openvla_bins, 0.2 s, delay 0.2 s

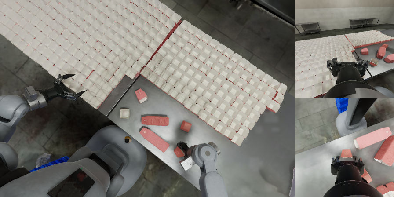R 192 303 916, -14 24 96, -53 -84 13, 67. L -343 -83 808, 65 -42 64, 60 80 -9, 102. Camera 975, 0 -15 -99

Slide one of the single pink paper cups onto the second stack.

128 127 123 128 128 128 113 128 128 128 128 128 128 255
